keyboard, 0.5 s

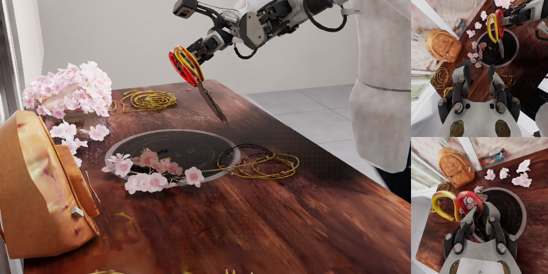R -58 239 983, -72 45 -52, -37 38 85, 12. L 85 140 808, -76 58 28, 50 25 83, 35. Camera 438, 0 38 92, 100 0 0

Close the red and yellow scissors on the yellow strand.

R> a34 f30 w52 i11 q4 l15 x12
